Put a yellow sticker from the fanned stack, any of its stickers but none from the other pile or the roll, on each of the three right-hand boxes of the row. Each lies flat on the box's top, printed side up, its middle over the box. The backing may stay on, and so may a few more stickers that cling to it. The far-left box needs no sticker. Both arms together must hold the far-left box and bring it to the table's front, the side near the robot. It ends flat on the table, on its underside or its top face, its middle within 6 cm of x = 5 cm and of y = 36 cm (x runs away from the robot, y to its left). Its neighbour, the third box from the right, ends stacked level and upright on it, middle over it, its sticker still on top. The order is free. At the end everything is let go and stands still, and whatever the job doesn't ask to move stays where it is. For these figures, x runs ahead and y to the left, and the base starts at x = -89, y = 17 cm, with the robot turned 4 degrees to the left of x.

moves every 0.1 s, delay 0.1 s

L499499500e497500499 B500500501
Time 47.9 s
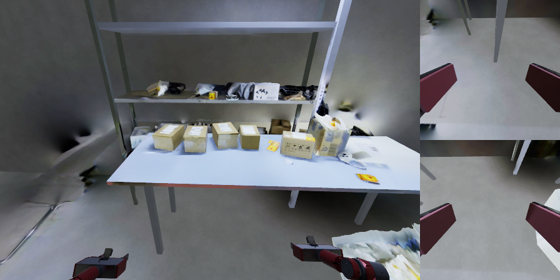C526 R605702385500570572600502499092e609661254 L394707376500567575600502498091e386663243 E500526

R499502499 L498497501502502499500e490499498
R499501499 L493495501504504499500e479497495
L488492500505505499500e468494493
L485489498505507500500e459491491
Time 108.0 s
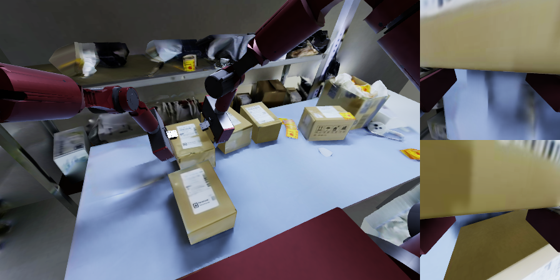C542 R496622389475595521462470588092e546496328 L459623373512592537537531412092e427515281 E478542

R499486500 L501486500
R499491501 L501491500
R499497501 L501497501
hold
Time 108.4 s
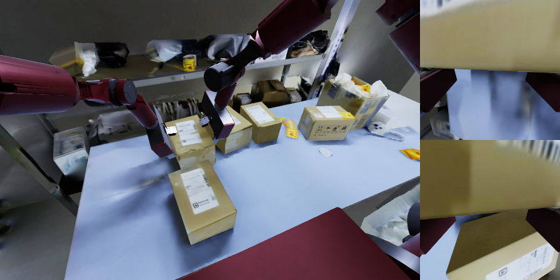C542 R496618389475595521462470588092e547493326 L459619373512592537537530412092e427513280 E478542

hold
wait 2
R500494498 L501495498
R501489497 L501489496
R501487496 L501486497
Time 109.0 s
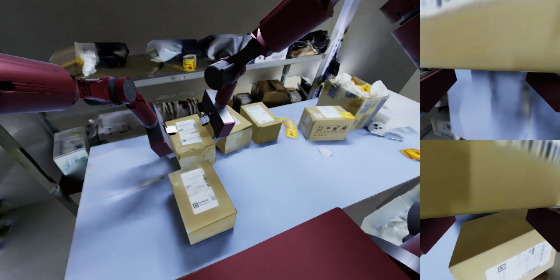C542 R496616389475594521462470588092e548492326 L459617372512592537537530412092e427512279 E478542

R500488497 L501488497
R500488497 L501489497
R501487497 L501487497
R501487497 L501486496
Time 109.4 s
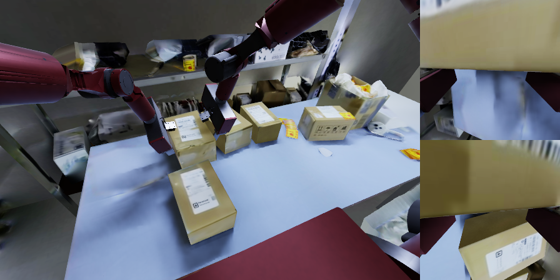C542 R496611387475594521462470588092e550489323 L459612371512592537537530412092e427509277 E478542

R500489497 L501488497
R500489497 L501488497
R501487496 L501487497
R501486496 L501487497
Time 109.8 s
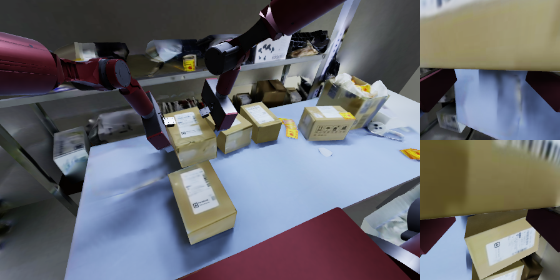C542 R496605386475594521462470588092e551487320 L460607369512592537537530412092e427505275 E478542

R500488497 L501489497
R500489497 L501488497
R501488496 L501487497
R501487496 L501487496
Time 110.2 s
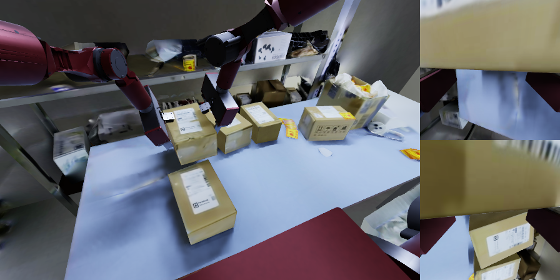C542 R497600384475594521462470588092e553484317 L460601368512592537537530412092e427502272 E478542

R500488497 L501488497
R501489496 L502489496
R502489494 L502488494
R501489493 L502489493
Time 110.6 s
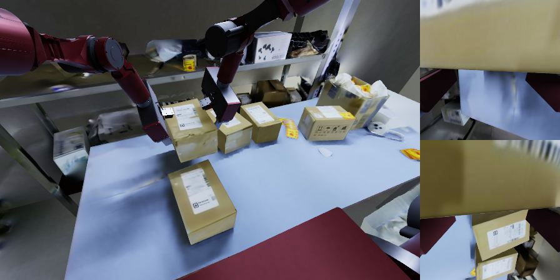C542 R497595382475595521462470588092e555481314 L460596366512592537537530412092e427499270 E478542

R501493490 L502492491
R502496488 L503495488
R503496489 L503496489
R503498488 L503497489
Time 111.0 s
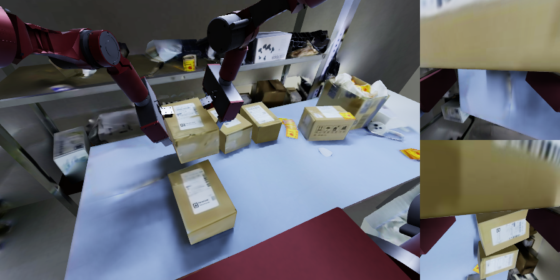C542 R498592378475594521462470588092e557479310 L461593362512592537537530412092e427495266 E478542

R502499487 L503499487
R503500487 L503499487
R503500488 L503499489
R502500488 L503499488
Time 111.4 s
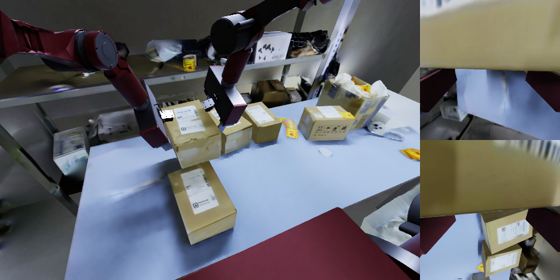C542 R500591372475594521462470588092e558476305 L463593356512592537537530412092e428492262 E478542

R503500487 L503500487
R503500487 L503500488
R502500488 L503500489
R502500488 L503499488
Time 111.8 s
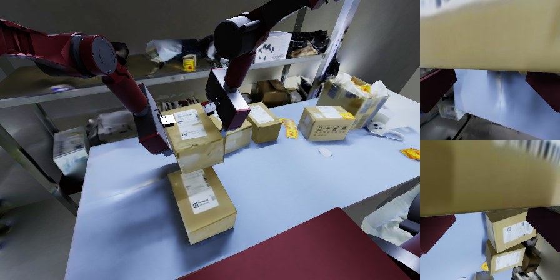C542 R501591367475594521462470588092e558474301 L464593351512592537537530412092e428489258 E478542

R503500487 L503499487
R503500487 L503499487
R502500488 L503499489
R502500488 L503499489
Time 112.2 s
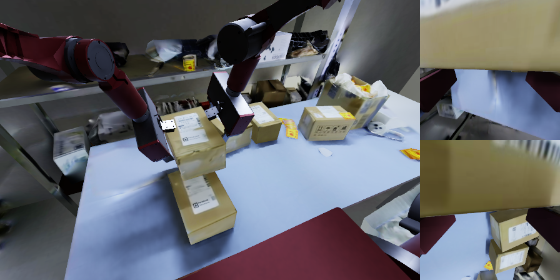C542 R502591361475594521462470588092e559473296 L465593345512592537537530412092e429486255 E478542

R503500487 L503500487
R503500487 L504500487
R502500489 L503500488
R502500489 L503500488
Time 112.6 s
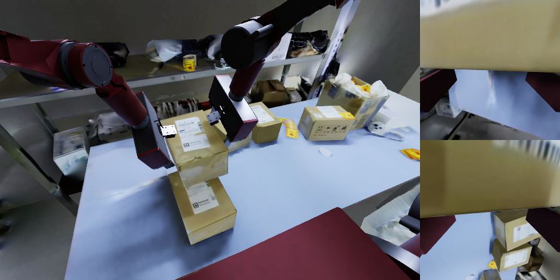C542 R503591356475594521462470588092e560471292 L467593339512592537537530412092e430484251 E478542

R503500487 L503499488
R503500487 L503499488
R502500488 L503500488
R502500488 L503500488
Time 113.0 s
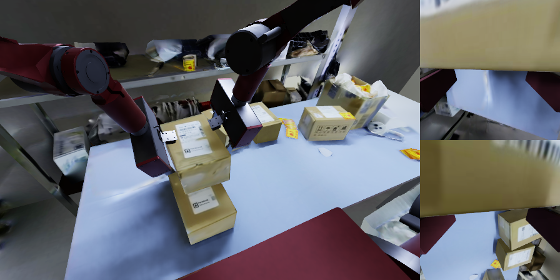C542 R505591350475594521462470588092e560470287 L468593334512592537537530412092e430481247 E478542

R503500487 L503500488
R503500487 L504500487
R502500488 L503499488
R502500488 L503499489
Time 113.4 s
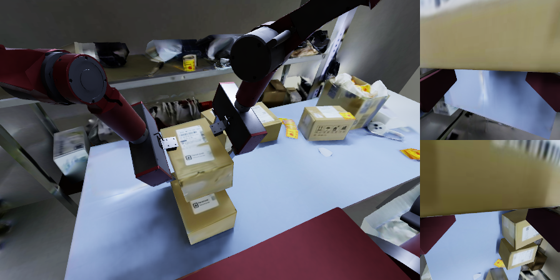C542 R506591345475594521462470588092e561469282 L469593328512592536537530412092e431479244 E478542

R503500488 L503500488
R503500487 L503500487
R502500488 L503499488
R502501489 L503500488
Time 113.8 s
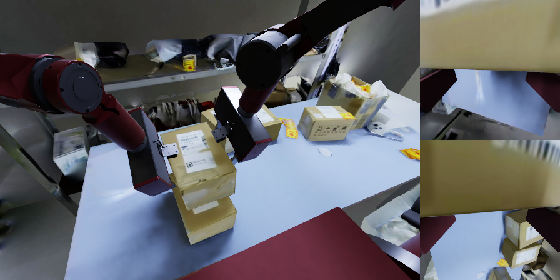C542 R507591339475594521462470588092e562469278 L470593323512592536536530412092e431478240 E478542

R503502488 L503502488
R503502487 L503502488
R503502488 L503502488
R502506491 L503506491
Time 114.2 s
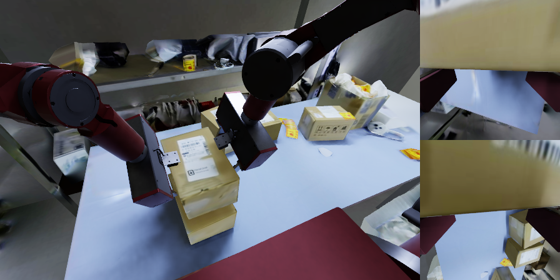C542 R508592334475594521462470588092e563468273 L471594317512592536536530412092e432476237 E478542

R501510493 L502510493
R501508495 L501507496
R500507498 L501506499
R500509500 L501509500
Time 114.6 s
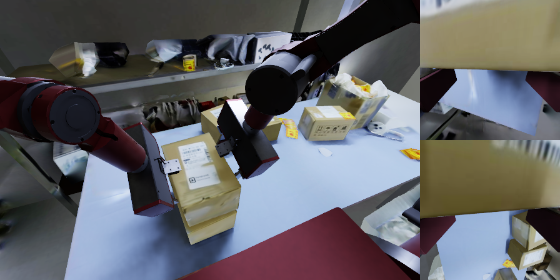C542 R509595331475594521462470588092e562469272 L472596315512592537536530412092e433476236 E478542

R500508500 L500508500
R500505500 L500505500
R504503502 L496502498
R508501504 L492501497
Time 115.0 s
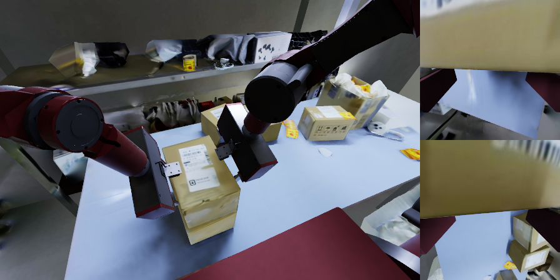C542 R509598331475594522462470588092e560469273 L472598315512592537536531412092e433477237 E478542

R511499505 L490500496
R512499505 L488498496
R510494504 L490493497
R507489503 L493489497
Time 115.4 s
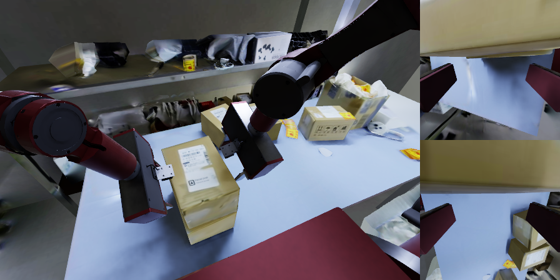C542 R512597333474594521462470587092e563468274 L468598313513592537536531412092e430475236 E478542

R507488503 L494488497
R507489503 L494488498
R506489502 L493488498
R506488502 L493488498
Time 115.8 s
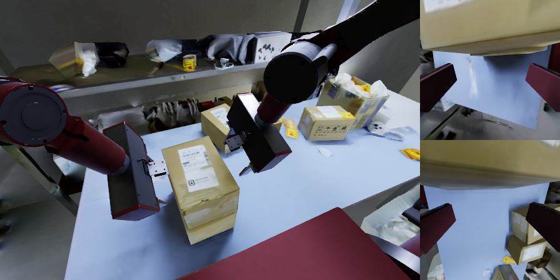C542 R515592334474594521462470588092e568467273 L466593312513592537536531412092e427473232 E478542

R507489503 L494489498
R507489503 L494489498
R506488503 L494488498
R506488503 L494488497
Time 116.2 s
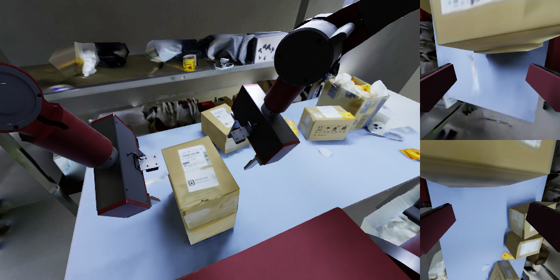C542 R518587335474594521462470588092e573466272 L463588311513592537536531412092e424471229 E478542

R507489503 L493488498
R507489502 L493488498
R507488502 L493488498
R506489503 L494489498
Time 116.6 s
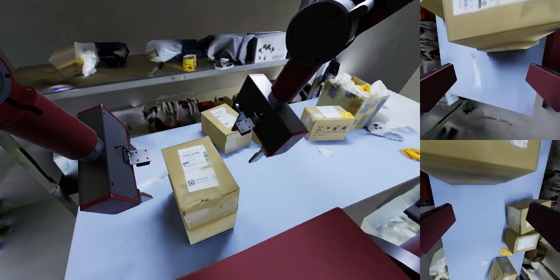C542 R520582336474594521462470588092e578465270 L460583310513592537536531412092e421470225 E478542

R504495502 L497494499
R502499500
hold
hold
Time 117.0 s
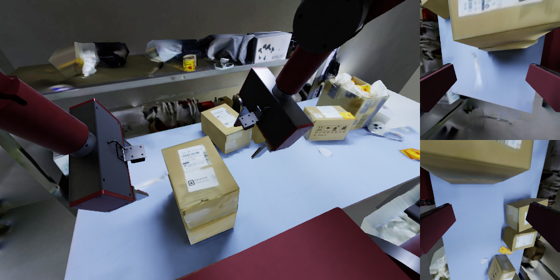C542 R521579337474594522462470587092e581465270 L459580309513592537536531412092e420469223 E478542

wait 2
L490499498500499500500e494499497
L466497492501498501500e474495490
L445497484e452493484
L440501477e441495481
L450504476499501499500e445499482
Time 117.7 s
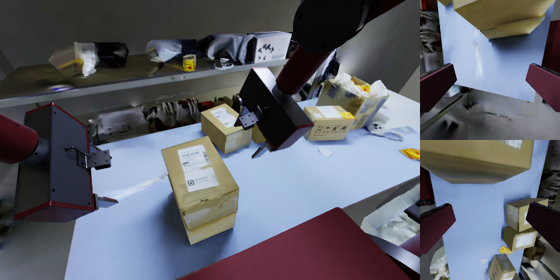C542 R521579337474594521462470587092e581465270 L442580304511592538537531413092e407467218 E478542

L470504482e463502488
L490502493e485501495
hold
hold
